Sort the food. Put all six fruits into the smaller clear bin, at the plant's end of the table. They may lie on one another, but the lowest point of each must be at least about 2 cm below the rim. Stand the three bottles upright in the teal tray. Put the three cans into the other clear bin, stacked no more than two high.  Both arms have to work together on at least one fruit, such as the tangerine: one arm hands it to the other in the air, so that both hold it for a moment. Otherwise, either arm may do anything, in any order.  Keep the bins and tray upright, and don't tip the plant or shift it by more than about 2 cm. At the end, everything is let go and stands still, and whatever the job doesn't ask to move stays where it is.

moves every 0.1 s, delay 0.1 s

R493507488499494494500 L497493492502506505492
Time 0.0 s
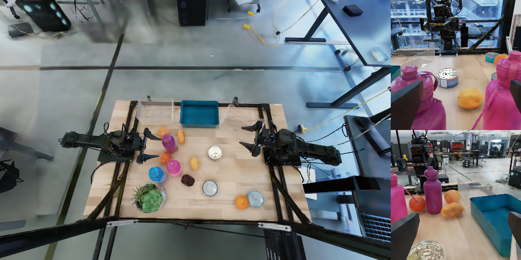C565 R563680330403503523523501597080 L460683314599509492491503400080

R487515475498488488500 L494486484504511510492
R480523461498482479500 L490478474507519518495
R476528453498479473500 L487473469509524523500
R474529450500480468500 L485482465510527523500
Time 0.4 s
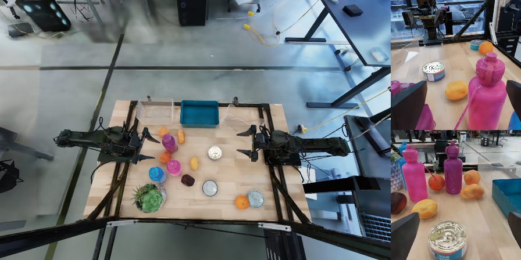C565 R558687319403524505505500600080 L457676307593527476474506404073

R475531450502481466500 L485496464509528521500
R475532449505482464500 L486508469508524517500
R475533449507483463500 L488510473507520514500
R474531447509484465500 L491509480505514510500
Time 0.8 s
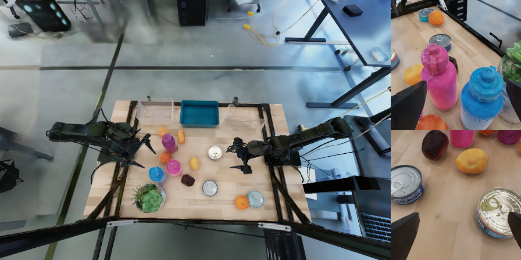C565 R548701299428568484478500598080 L452675294569554451440505420073

R475531448510486466500 L494506485504511506500
R478527454510488472500 L497504493502505503500
R481523461508490478500 L499502498
R486515472506494486500
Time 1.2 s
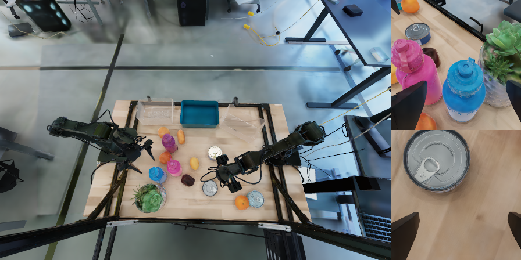C565 R539712279467593485460501592080 L450677289558562447430503428073

R490510481504496491500
R496505491502499496500
R499502498
hold
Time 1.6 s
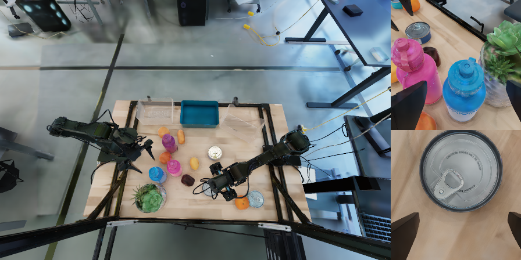C565 R536716272478597488455501590080 L450677289558562447431503428073

hold
hold
R498510499 L504509494
R497520497499500499500 L508518490
R491521495 L512524486
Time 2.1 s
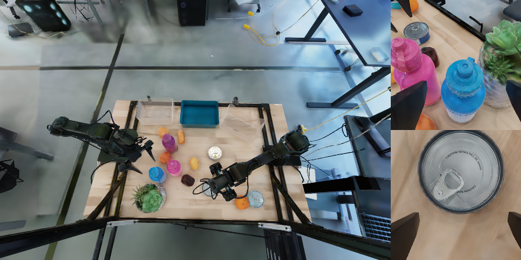C565 R536719272478597488456501590080 L451679288558562446430503428073

R486519493 L515525485
R485511492 L512518487
R487504494 L510512491499500500500
R494500496 L505505496
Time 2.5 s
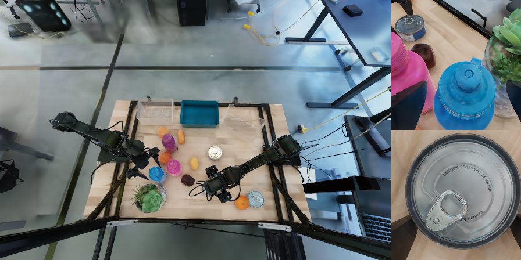C565 R531725270479597488456502590080 L456689283557563447431502428073

R498500499 L502502498
hold
hold
hold
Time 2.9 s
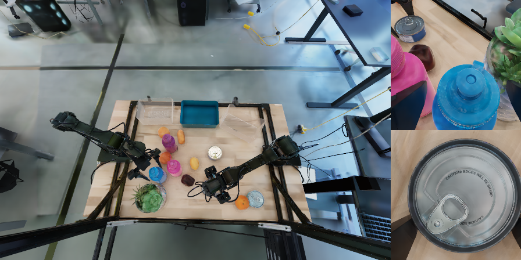C565 R530725269479597488456502590080 L457690282557563447430502428073

hold
R500500500500500500460 L500500500500500500460
R500500500500500500460 L500500500500500500460
R502488504500501500460 L499500500500500500460
R504476508500502500460 L500500501500500500460
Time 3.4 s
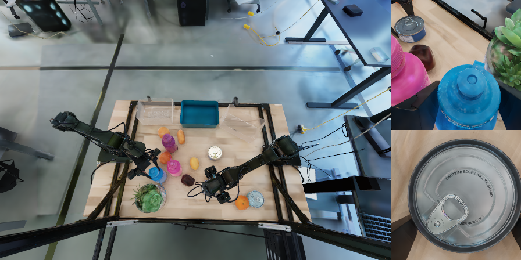C565 R530725270479597488456502590080 L457690282557563447430502428047

R511469528499510499460 L500485500500500500460
R519470546498517499490 L500469500500500500460
R524474557498522498490 L499448500
R524475557498524498490 L499436501
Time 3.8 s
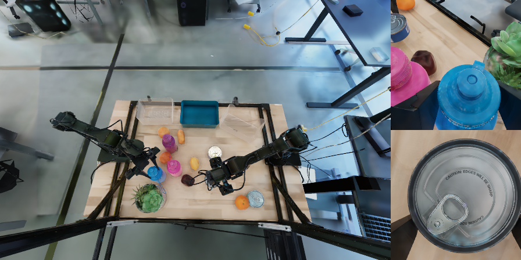C565 R535714282479597490471503596080 L457681282557563447431501428046

R524475557497526497490 L499431500500500499490
R525475557497527497490 L499432500499500498490
R524476558497530498490 L499431500498499496490
R524478558497531498490 L500431501497498495490
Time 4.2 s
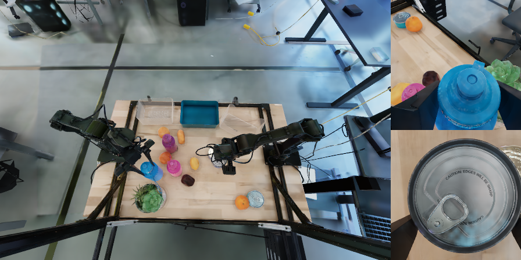C565 R545703305480598495507507599080 L457655282558562447431502428046

R525483558496533498490 L508441516496491493490
R526485560496535499490 L516451532496483493490
R526489561497536499490 L525474549496476493490
R526492561497537499490 L530492558497472493490
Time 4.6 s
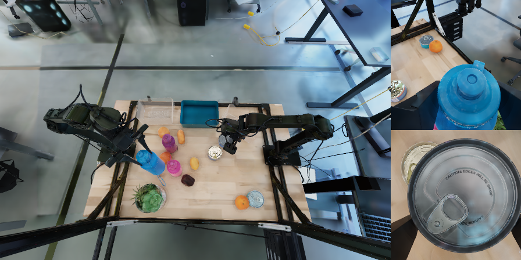C565 R554696328480598500552511585080 L462633290571553454444504417046

R526493561497537500490 L533504563498470494490
R526492561497536500490 L531503563498471494490
R525502559497533500490 L531503563499473495490
R524512557498531501490 L531505563499475496490
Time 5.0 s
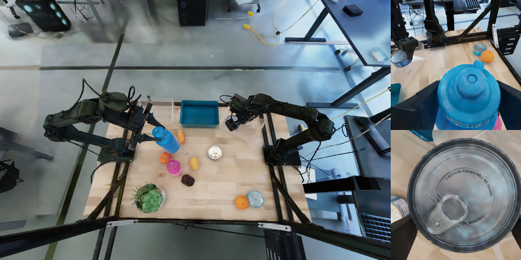C565 R564693352483598506587512548080 L474633315588545485481505402046

R514535536499519501490 L530511561499478498490
R505554516500508500490 L529516560499479499490
R500556503 L528522558499481500490
R500547502 L528527557499482501490
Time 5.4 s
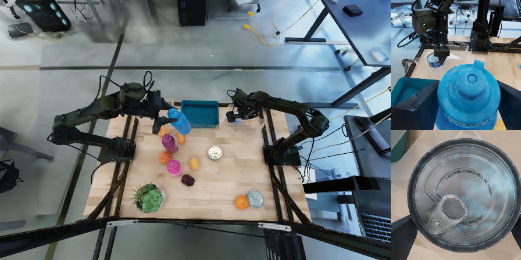C565 R569709364484598508595513527079 L486639339589543513512504401046

R499533501 L527532555499484503490
R500524500 L526535552498486504490
R500510501 L525537552497488506490
R500503500 L525537551497488506490
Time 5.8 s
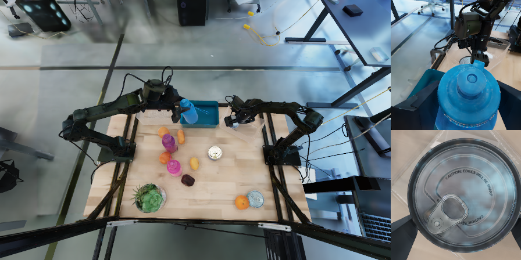C565 R569721364484598508595513527079 L496652361582548530533503406046

L526536551497489506490
L526537551497490506490
L525536551496491506490
L524536549496491506490
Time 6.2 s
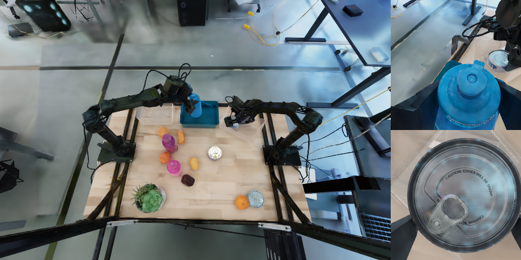C565 R569722364484598508595513527079 L506669381572557539546503411046

L518536537498493504490
L512538524499496502490
L506532510
L502524504
